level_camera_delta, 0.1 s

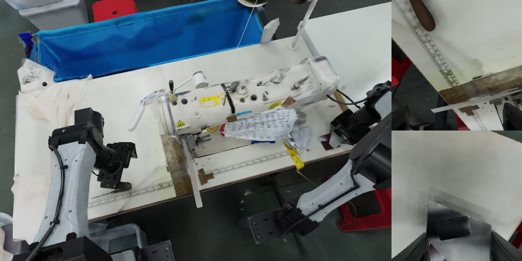R 507 781 293, 2 100 -2, 55 -3 -83, 51. L -191 680 145, 27 96 -3, 12 0 99, 80. Camera 811, 0 93 37, 100 0 0

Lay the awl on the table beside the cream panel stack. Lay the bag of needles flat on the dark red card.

R481495491507501494493 L500500500500500500501
